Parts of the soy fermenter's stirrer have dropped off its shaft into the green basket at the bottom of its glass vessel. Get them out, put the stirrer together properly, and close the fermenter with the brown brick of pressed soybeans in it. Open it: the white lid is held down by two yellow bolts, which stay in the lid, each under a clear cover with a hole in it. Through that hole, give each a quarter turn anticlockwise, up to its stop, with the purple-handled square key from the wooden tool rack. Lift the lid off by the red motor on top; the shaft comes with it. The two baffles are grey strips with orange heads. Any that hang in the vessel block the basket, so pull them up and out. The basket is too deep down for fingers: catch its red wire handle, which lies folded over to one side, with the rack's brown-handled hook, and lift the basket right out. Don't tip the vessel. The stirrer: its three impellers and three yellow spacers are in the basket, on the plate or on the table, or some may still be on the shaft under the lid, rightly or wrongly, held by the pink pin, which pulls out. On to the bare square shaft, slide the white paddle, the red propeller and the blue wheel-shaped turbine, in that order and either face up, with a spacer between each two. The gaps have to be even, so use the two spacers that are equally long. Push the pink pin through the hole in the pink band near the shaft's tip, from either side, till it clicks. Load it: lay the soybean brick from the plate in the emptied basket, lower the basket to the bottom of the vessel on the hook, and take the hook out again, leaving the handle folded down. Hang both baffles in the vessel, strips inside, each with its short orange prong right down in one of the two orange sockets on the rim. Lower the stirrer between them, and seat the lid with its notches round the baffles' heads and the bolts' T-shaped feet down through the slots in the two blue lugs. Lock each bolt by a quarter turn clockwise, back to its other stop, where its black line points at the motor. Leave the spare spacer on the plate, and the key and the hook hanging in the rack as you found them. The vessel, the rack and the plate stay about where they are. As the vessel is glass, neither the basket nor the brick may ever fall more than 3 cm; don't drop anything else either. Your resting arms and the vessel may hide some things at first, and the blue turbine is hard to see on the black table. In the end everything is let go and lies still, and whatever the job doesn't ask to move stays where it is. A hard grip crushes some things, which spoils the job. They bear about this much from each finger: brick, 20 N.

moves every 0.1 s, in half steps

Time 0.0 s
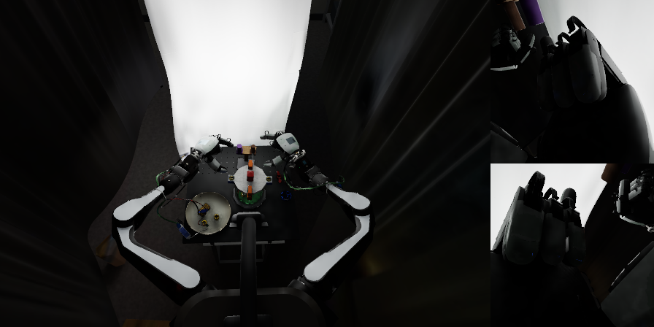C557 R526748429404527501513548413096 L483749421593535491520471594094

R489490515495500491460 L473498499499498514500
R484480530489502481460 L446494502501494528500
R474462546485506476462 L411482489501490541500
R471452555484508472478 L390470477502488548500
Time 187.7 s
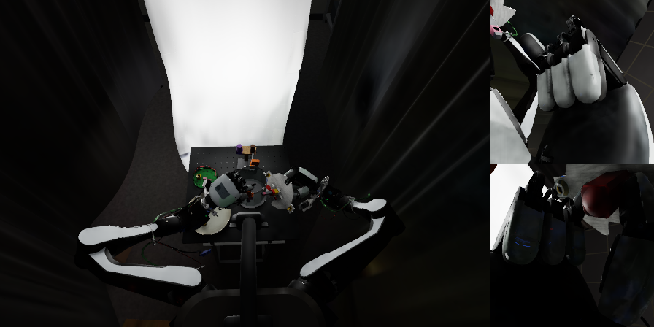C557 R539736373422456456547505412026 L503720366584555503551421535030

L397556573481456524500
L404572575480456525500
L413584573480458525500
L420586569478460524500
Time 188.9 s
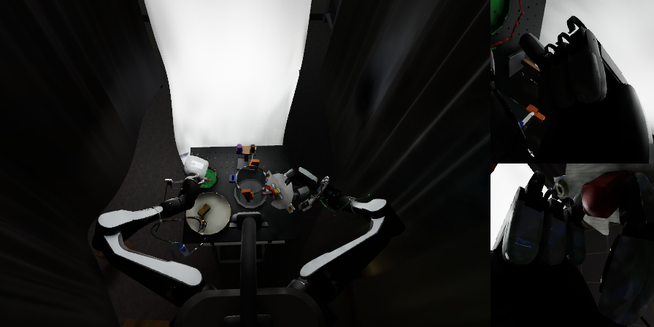C557 R539736373422456456547505412026 L450766408530593523515472595030

L466566561485474513500
L478554551488480510500
L493530532494490505500
L507514515
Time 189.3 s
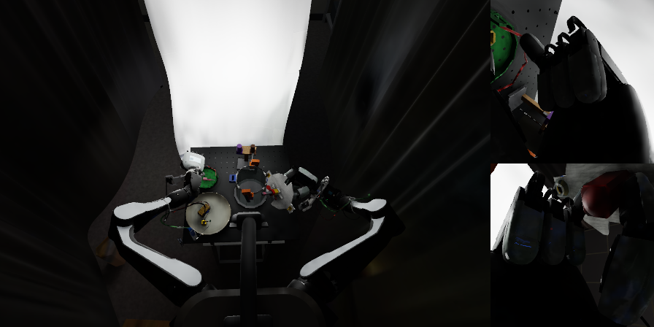C557 R539736373422456456547505412026 L444775416521596520504479598030

L508504503
L504502502
hold
hold
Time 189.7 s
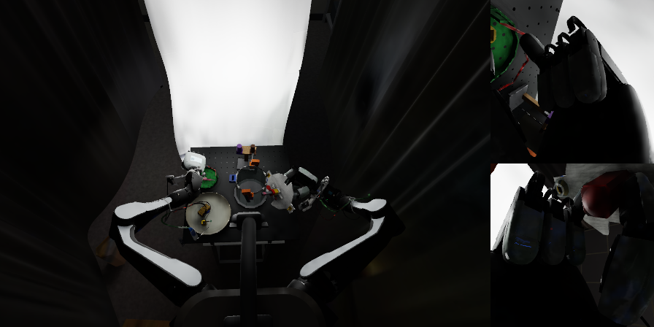C557 R539736373422456456547505412026 L445775416521596519504479598030

hold
hold
hold
L508514503502502499492
L518530508502504499492
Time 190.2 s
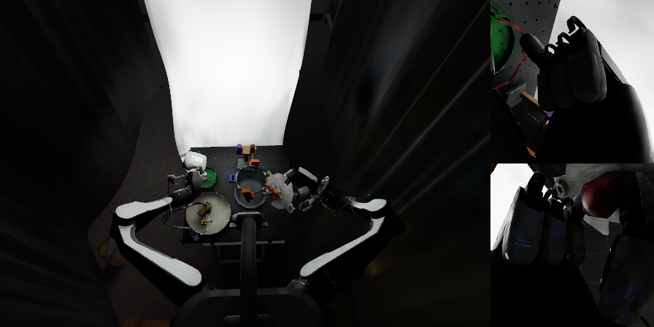C557 R539736373422456456547505412026 L446775417523595521505478597030

L517540507
L514544504497502500500
L508542501
L504540499
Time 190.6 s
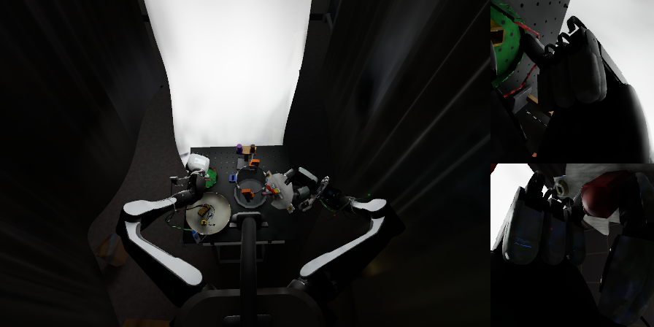C557 R539736373422456456547505412026 L448782419523595521506477597028

L500528497
L502512499
hold
hold
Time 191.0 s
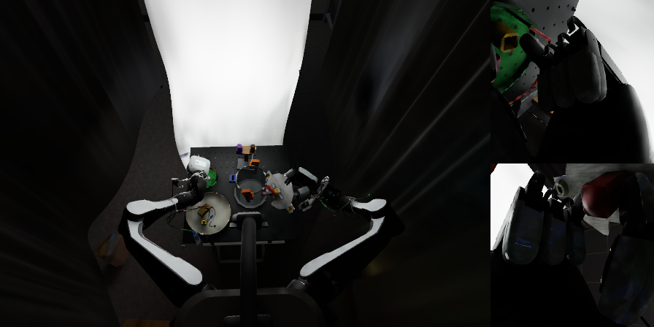C557 R539736373422456456547505412026 L449785418523595520507478597028

hold
L494500500
L490500501
L492500499
L494500500
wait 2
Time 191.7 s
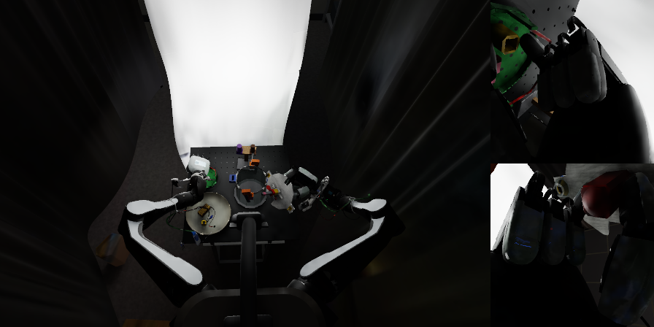C557 R539736373422456456547505412026 L448785418523595520507478597028

L499504498498500501474
L499508498498500501474
L499506498500500500486
L497504500500500500486
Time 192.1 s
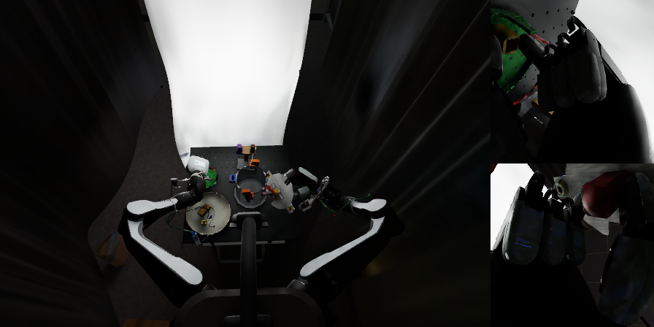C557 R539736373422456456547505412026 L447785419523595520507478597019

L499502498500500500486
hold
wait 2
L500476500
L500448500
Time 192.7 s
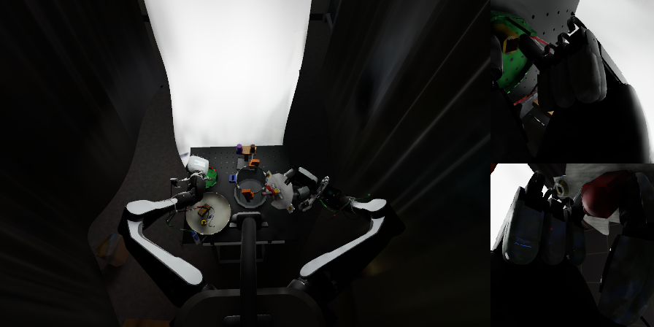C557 R539736373422456456547505412026 L447784418522596519507480598019

L515422487505506493490
L524402479513510491490
L540404452522520486490
L557410432531528481490
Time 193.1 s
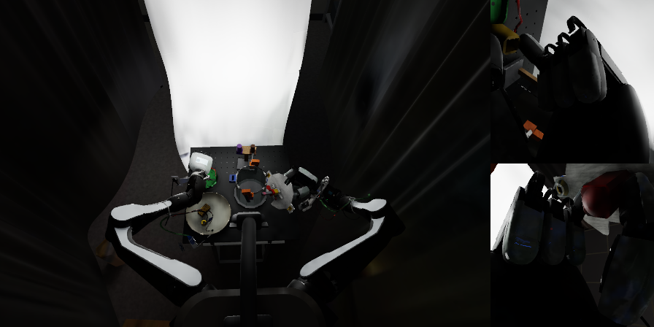C557 R539736373422456456547505412026 L457767413533591527516467593019

L560416416531530481490
L557422411528528481490
L559420415531528481490
L561420415533528480490
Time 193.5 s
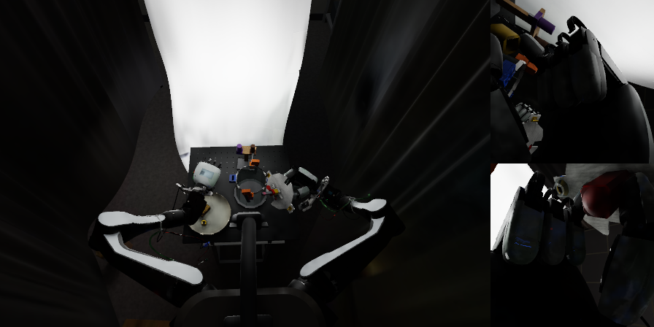C557 R539736373422456456547505412026 L472752397553577535529444578019

L564422415533530480490
L565422417530530479490
L568422420530530479490
L571422420531530478490
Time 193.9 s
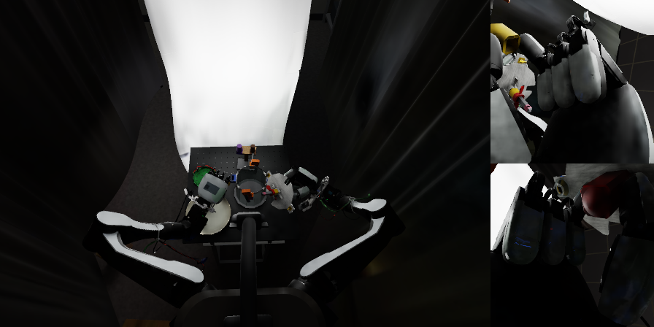C557 R539736373422456456547505412026 L486736381571560537535424555019

L574422420532530475490
L575424419529532475490
L572430424527530476490
L569434430526528478490
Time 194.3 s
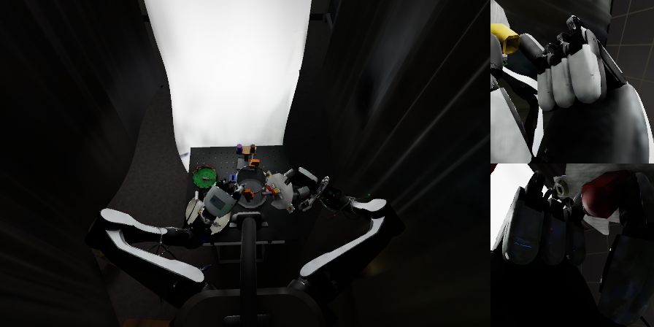C557 R539736373422456456547505412026 L498723367584543532534411531019

L562452449518522481490
L555468466514518485490
L552494490508510491490
L552514508503504495490
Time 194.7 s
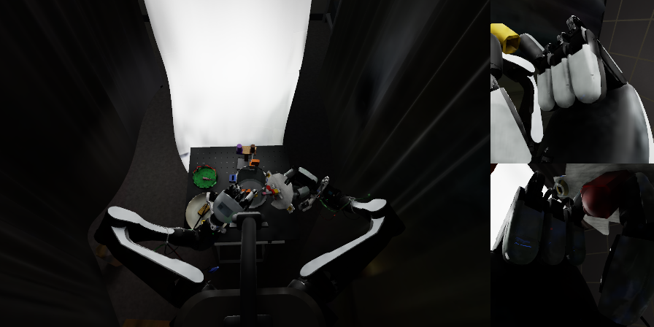C557 R539736373422456456547505412026 L509717360591533526529406518019

L535514510
L520504499
L509498498
L503496500
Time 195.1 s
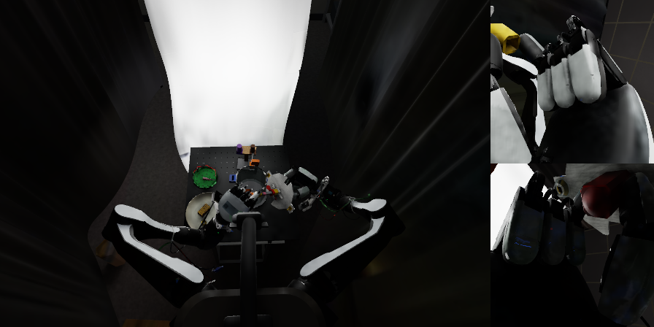C557 R539736373422456456547505412026 L513719361591532525528406519019

L500494500
L500494500
hold
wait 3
L506502498500504500490
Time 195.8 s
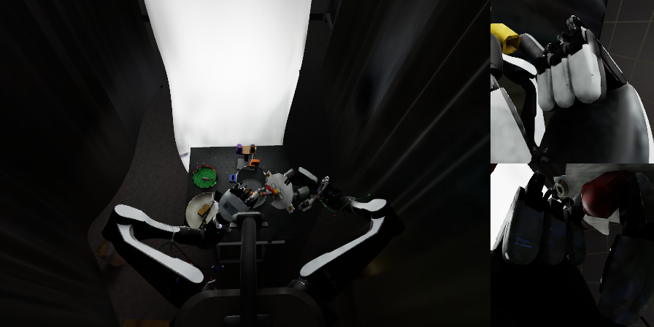C557 R539736373422456456547505412026 L513718361592532525528406518019

L510504496503506500490
L507504499
L504504502
hold
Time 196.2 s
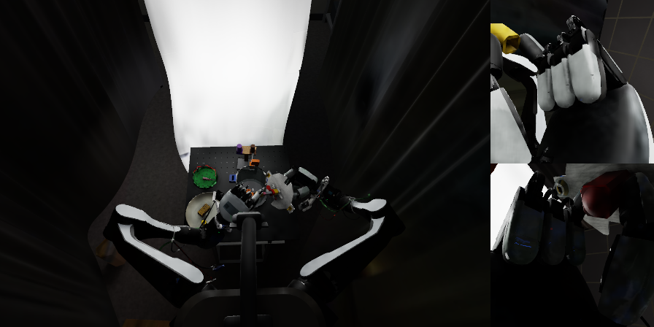C557 R539736373422456456547505412026 L514719361592531524528405516019

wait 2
L503504500
L506506500
L511510504
L514510507
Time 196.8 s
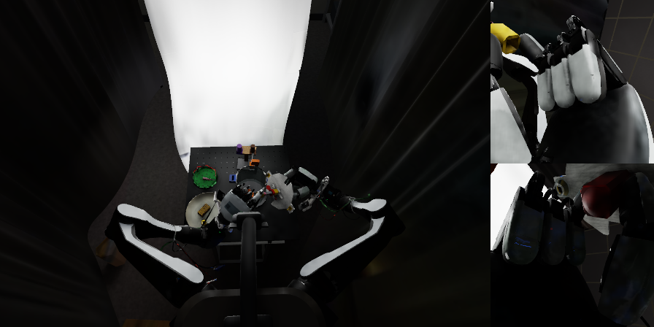C557 R539736373422456456547505412026 L515720361592531523528405516019

L523516512
L530520514
L537524515
L540524516
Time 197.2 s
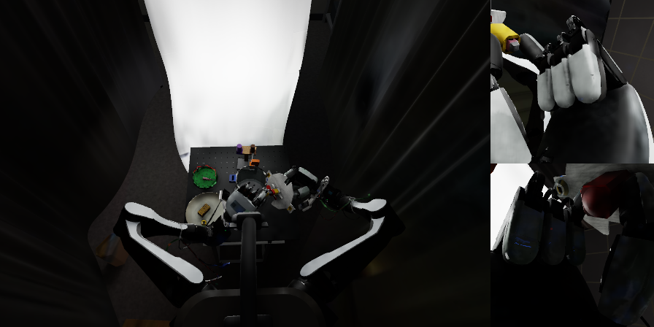C557 R540735373422456456547505412026 L520723364592532523528405516019

L526516509
L514506501
L506500498
hold
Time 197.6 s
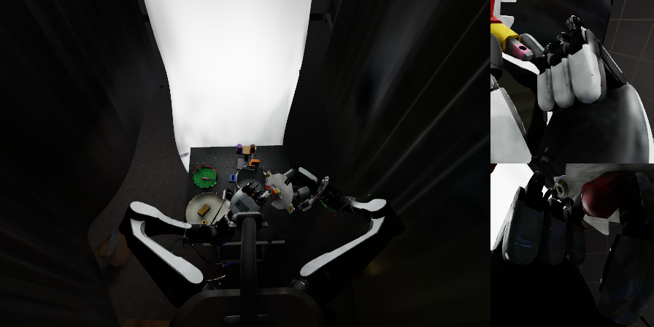C557 R539735373422456455547505412026 L523725365592532523528405517019

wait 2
L500500500500500500522
L500500500500500500522
L500500500500500500515
L500500500500500500509
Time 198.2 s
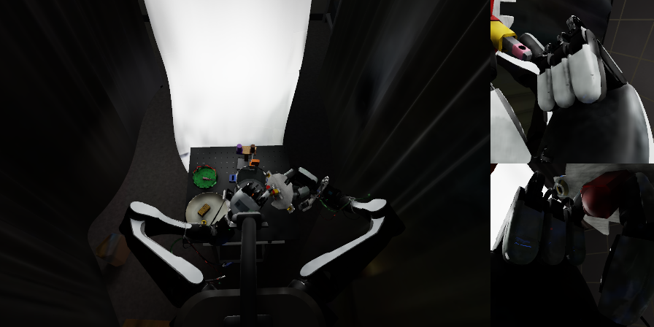C557 R539736373422456456547505412026 L523725365592531523528405517027

L500500500500500500506
L500500500500500500505
L500500500500500500505
L500500500500500500505
L477486488
L453470477
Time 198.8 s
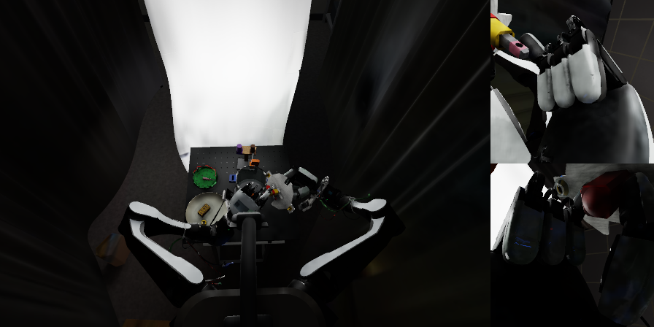C557 R539736373422456456547505412026 L521723363592531522528405516029

L438460471
L431460475
L453476488
L474490501501496504500
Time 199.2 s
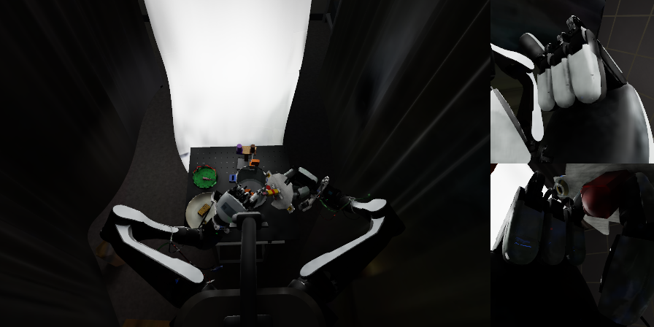C557 R539736373422456456547505412026 L512717359593530523527405516029

L491500502
hold
hold
hold
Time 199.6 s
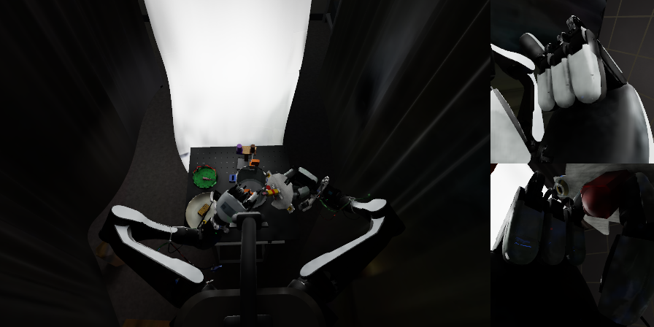C557 R539736373422456456547505412026 L512717359592531523528405516029

R522494516500512500490 L500502500500498500524
R543488531498524501490 L500500500500500500524
R572480549499538498490 L502500499499500498519
R589478557500546497490 L500500500500500500512
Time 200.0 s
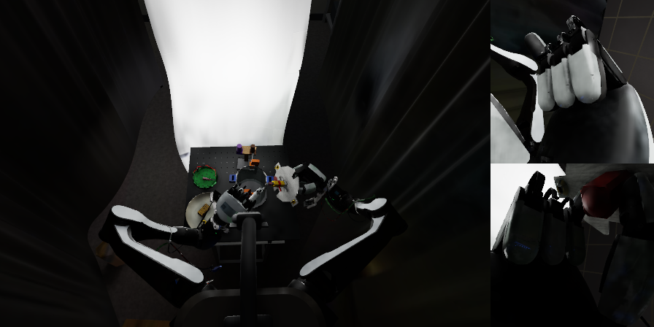C557 R548733381416454472529505404026 L511717359592531523528405516046

R603474564500550497490 L521514503491494505508
R607472566500552497490 L542530509484486512506
R606472567500552497490 L568540502476488512505
R606472567499552498490 L585540495474490512505
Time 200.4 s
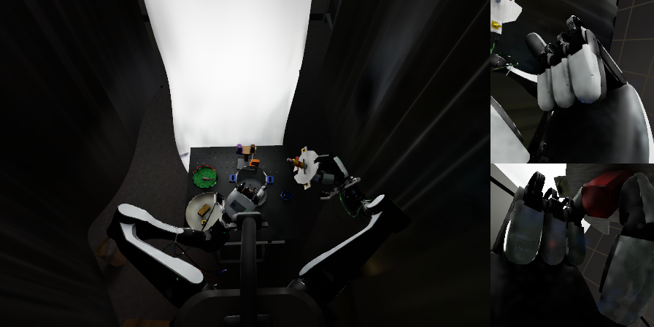C557 R569727395412453505492505400026 L516725364583545533535412531048

R600472564497552497490 L594542493471490512500
R595474563499550496490 L600540490472492511500
R576474551500538497490 L603538488472492508500
R561476540500530500490 L603536490472490508500
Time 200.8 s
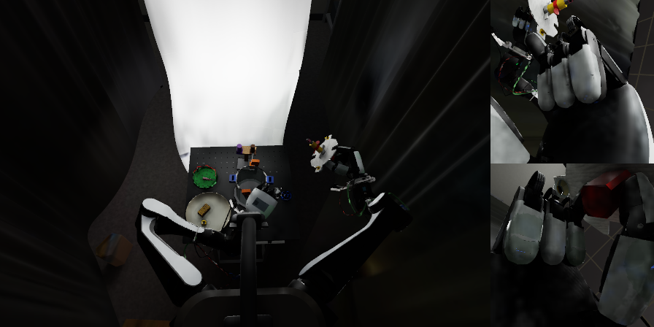C557 R586724406417454533461503408026 L530736366572561533540425553049

R531486521500516500490 L604536492474488509500
R512490508 L604532492475488508500
R501494502 L605534493475488508500
R500496500 L604536497475486511500
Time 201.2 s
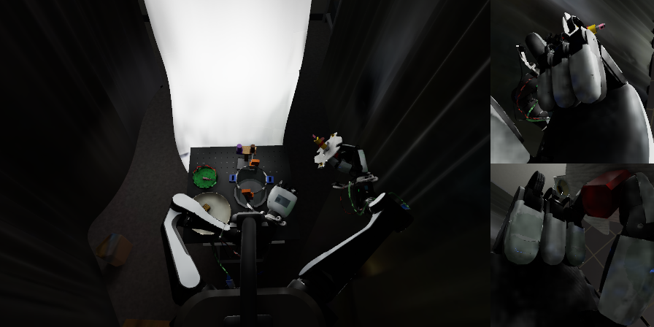C557 R589723408419454537457503410026 L544746369560575528538442572049

L599540504473484515500
R500496500 L594542511473482515500
L575544522475480517500
L556548534473478518500
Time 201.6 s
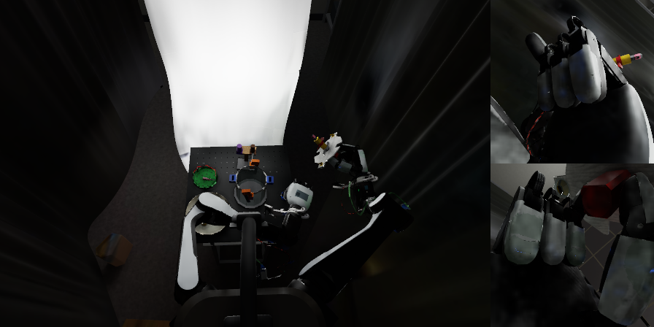C557 R589723408419454537457503410026 L557757373545587519533464587049

L526552549472478519500
L504554563473476521500
L480554575475474519500
L467554581476476518500
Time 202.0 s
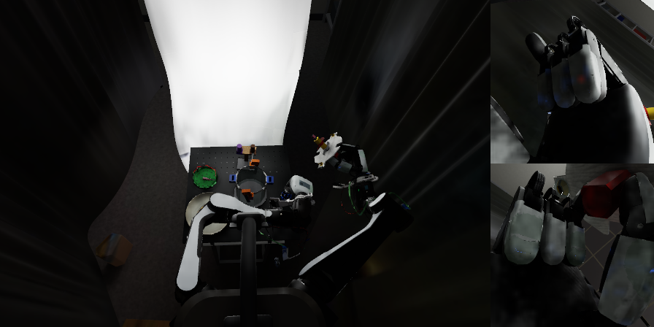C557 R589722408419454537457503410026 L556768382531595507524486596049

L467546571479480516500
L470538563482480513500
L482518540491488508500
L502502514
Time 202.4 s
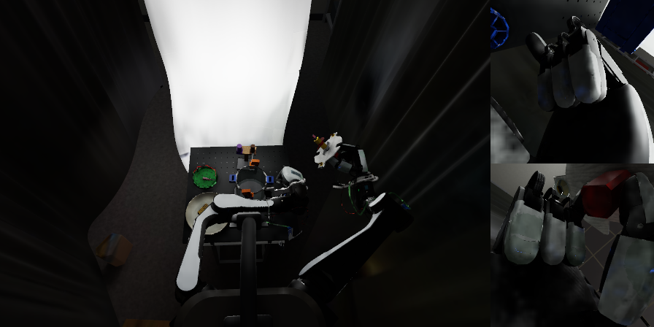C557 R589722408419454537457503410026 L548776394521598498511500599049

L508496501
L510498496
L506498498
hold
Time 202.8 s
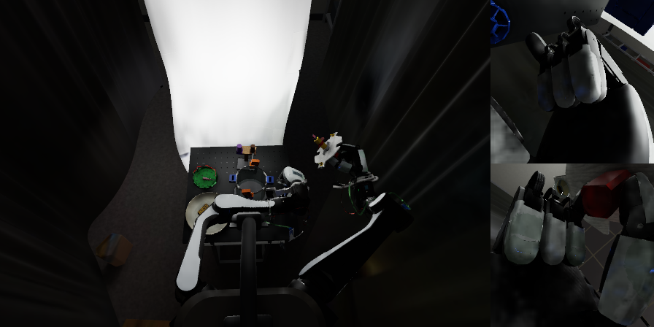C557 R589722408419454537457503410026 L550776394521598497512500599049

hold
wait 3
L503518503500500500496
L507536505
L507544502
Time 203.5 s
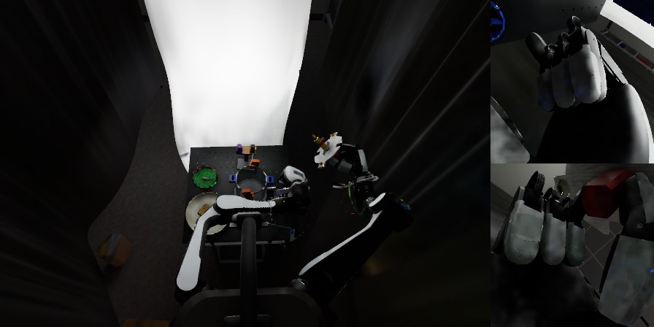C557 R589722408419454537457503410026 L551778395522598499513498599049

L503550495
L503542495
L502534496
L500520497
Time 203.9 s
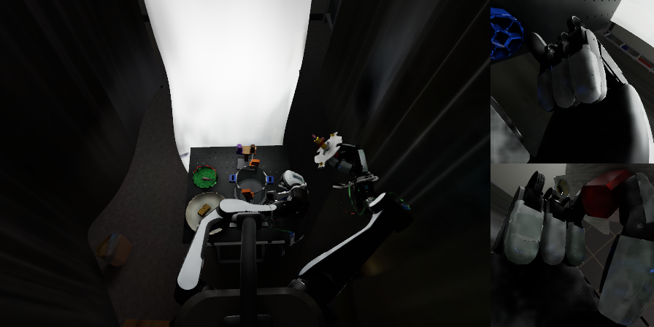C557 R589722408419454537457503410026 L551785395522598498513499599049

L500510497
L500504500
hold
hold
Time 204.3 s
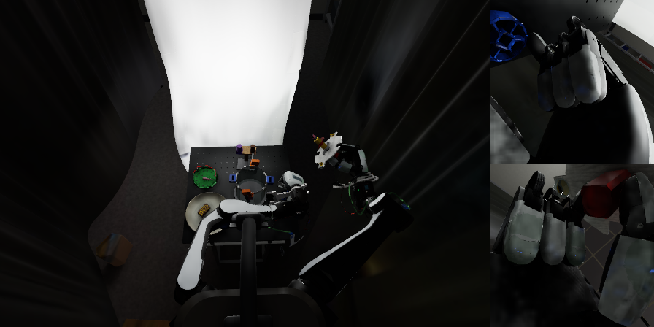C557 R589722408419454537457503410026 L551786394521598498513499599049

L500504500499500498460
L500504500499500498460
L500504500500500500460
L500502500500498500460
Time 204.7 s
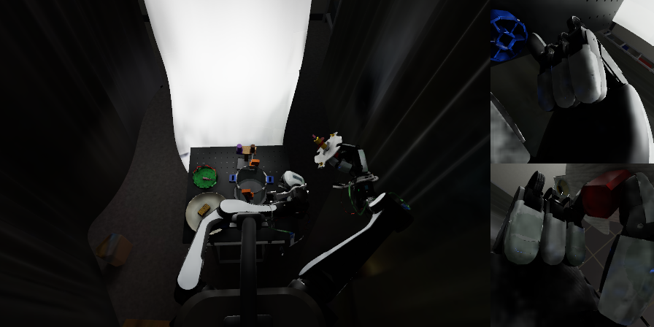C557 R589722408419454537457503410026 L551786395522598498513499599045

L499504498500498500460
hold
L499504498
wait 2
L499478498
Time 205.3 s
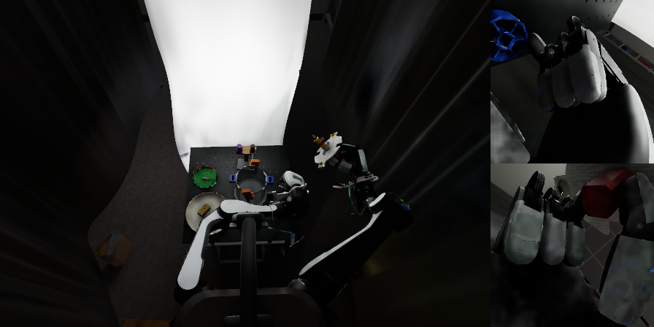C557 R589722408419454537457503410026 L551786395522598498512499599045

L499454498
L499436496503506500490
L499424498509512498490
L491432489516518497490
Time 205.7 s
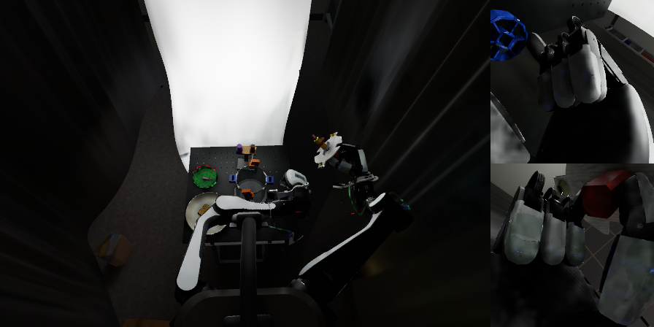C557 R589722408419454537457503410026 L552778392522598497517499599045

L483442480520524499490
L479452470520530499490
L476458466520532499490
L471458464523534499490
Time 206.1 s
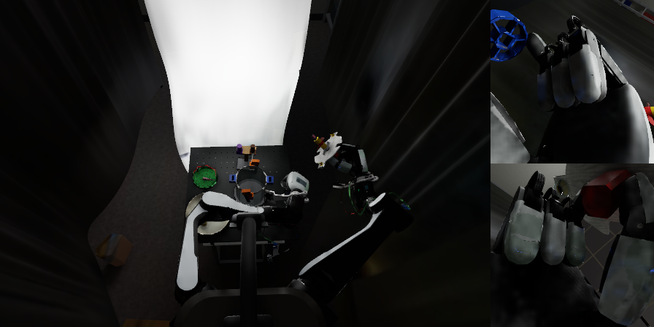C557 R589722408419454537457503410026 L551767386525596509539481590045

L470456462523536499490
L469454458526540499490
L468450457527542498490
L462448453528544499490
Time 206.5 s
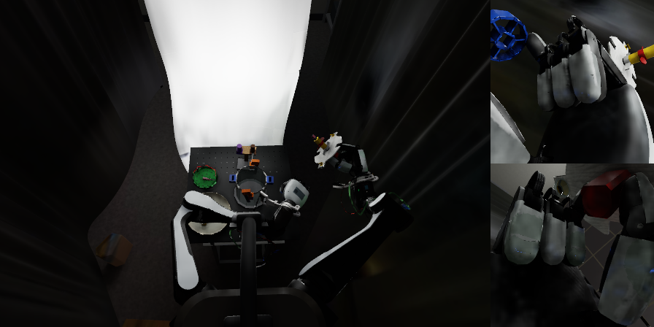C557 R589722408419454537457503410026 L548757377531593520562464570045

L458446454531546499490
L452446463531546499490
L447450469528542499490
L440456483527538501490
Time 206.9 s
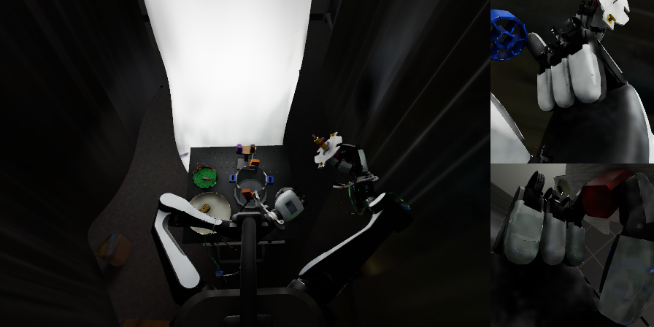C557 R589722408419454537457503410026 L544746367543586527579450535044

L437458491527534503490
L435462501526528506490
L437464507527526503490
R477510483500486500490 L438466511524524503490
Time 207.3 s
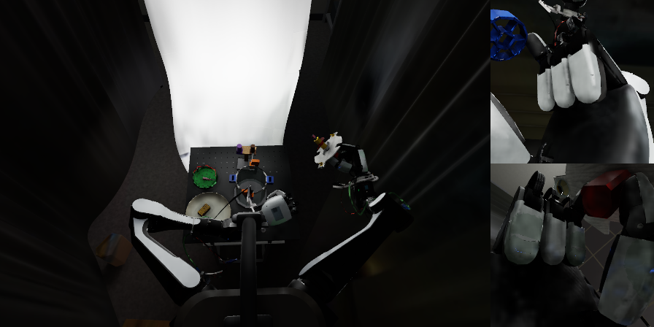C557 R588722408419454535458504409026 L537738362552581528583445503044

R454518466500472500490 L435470517524520506490
R426536445500456497490 L436466521525520502490
R410546435499446498490 L439462521527520501490
R398554425497438500490 L439456524528522499490
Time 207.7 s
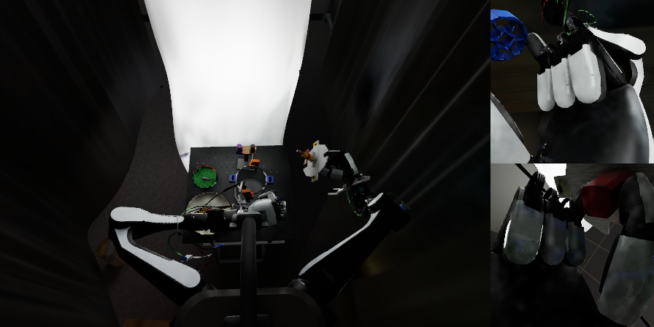C557 R573727397411456507490505401026 L529733359558577526581447477044

R393554423498438501490 L437452525527524498490
R392550424500438503490 L435440522533530495490
R390548426498438504490 L431436518534536494490
R398538435498448504490 L435436517533534492490
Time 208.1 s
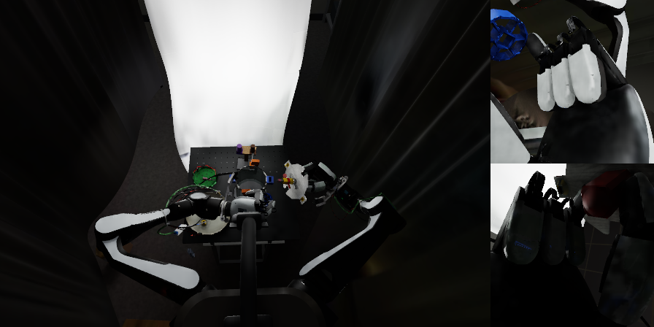C557 R554736381415457469532504405026 L519724359566572523570453446044

R408526445500456506490 L442440516530530492490
R423500461500474506490 L466460513519516494490
R437480473500492506490 L486478512507504496490
R464478486 L497492505
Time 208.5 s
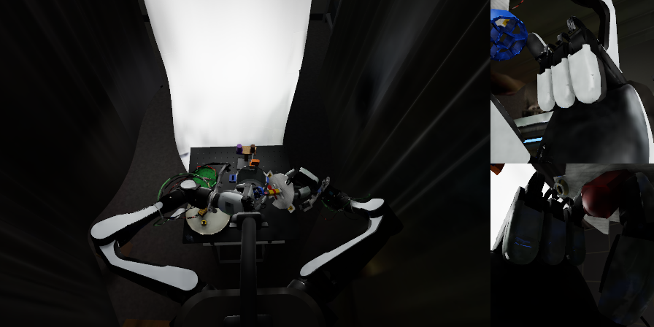C557 R540737374422455457547504412026 L513719361569568524564457436044

R488486492 L500494500
R497496500 L502494499
L502494499
L502494499
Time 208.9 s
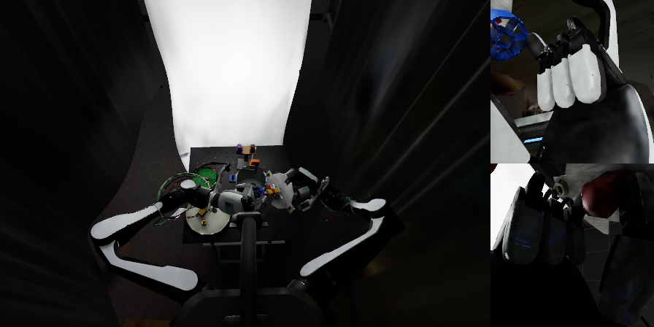C557 R540735373422455457546505412026 L513718361570568524564458435044

L500496500
hold
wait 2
L504506499500504497490
L509512498499506496490
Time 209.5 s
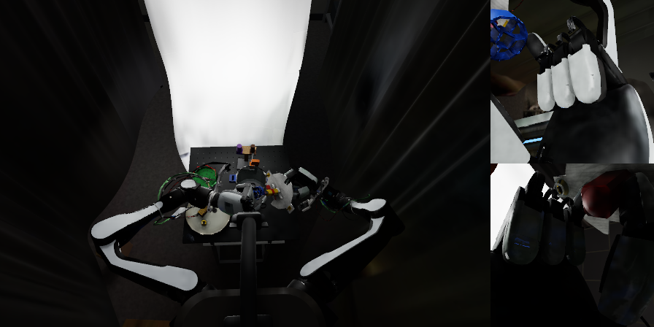C557 R539735373422454457546504411026 L513718361571566524562457434044

L507512499497504497490
L504508499
hold
hold
